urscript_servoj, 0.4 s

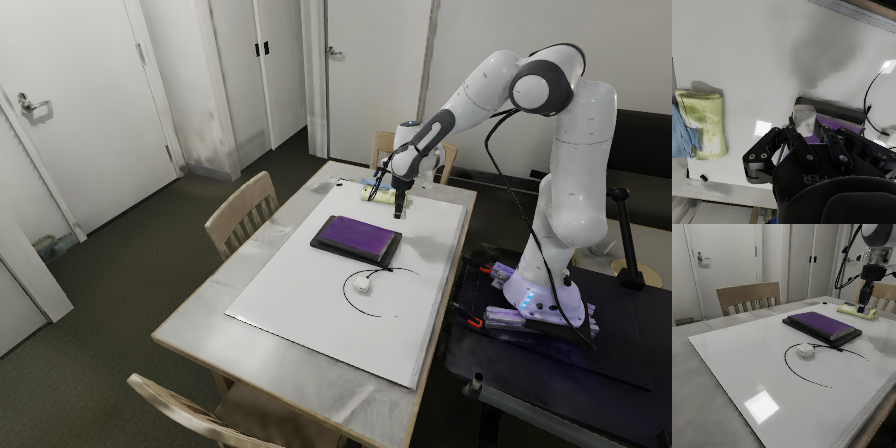R joints 12 13 -30 -138 14 149 -45, 469 -159 111, 0 1 -100, -25 97 1, 37. Camera 221 918 884, 34 -72 -61, -91 -42 -1
servoj([0.2119, 0.2183, -0.5228, -2.4132, 0.2362, 2.5944, -0.7854])
rq_move(149)

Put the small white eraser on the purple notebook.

servoj([0.2538, 0.3379, -0.4587, -2.2653, 0.2842, 2.5470, -0.6955])
rq_move(255)
